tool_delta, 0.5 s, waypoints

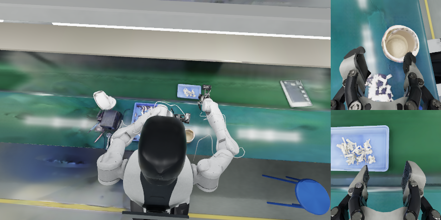R 346 1148 609, 3 64 77, 99 6 -8, 62. L 154 1064 298, 72 67 -17, -20 -2 -98, 63. Camera 1234, 1 93 37, 100 -1 0

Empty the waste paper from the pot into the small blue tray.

R502500471500500500508 L504498469501500501507
